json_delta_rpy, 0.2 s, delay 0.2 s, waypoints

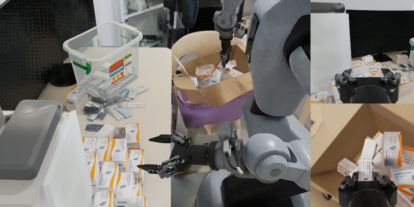R 42 -608 -106, -14 -10 -99, 46 88 -15, 42. L 416 335 238, 92 -26 -29, -27 -96 1, 90. Camera 365 849 847, 4 -76 -65, -100 -4 0

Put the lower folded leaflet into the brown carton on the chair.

{"right": {"position": {"x": 1.0, "y": 0.1, "z": 20.3}, "rotation": {"roll": 0.0, "pitch": 0.1, "yaw": -0.1}, "grip": 0.60}}
